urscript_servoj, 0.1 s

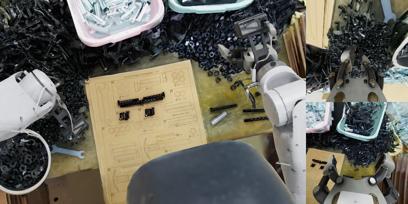R joints -90 -79 93 -126 -76 -3 63, 455 -249 229, 81 11 -58, 14 -99 1, 121. L joints -13 -63 60 -80 92 -30 13, 408 271 43, 0 0 -100, -51 86 0, 7. Camera 179 34 1242, 16 -3 -99, -21 -98 0
servoj([-1.5652, -1.3702, 1.6276, -2.2069, -1.3337, -0.0518, 1.1008]) # right
rq_move(0) # right
servoj([-0.2245, -1.1064, 1.0443, -1.3968, 1.6121, -0.5302, 0.2315]) # left
rq_move(239) # left

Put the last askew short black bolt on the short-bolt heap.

servoj([-0.2137, -1.1099, 1.0488, -1.3689, 1.6224, -0.5195, 0.2507]) # left
rq_move(255) # left
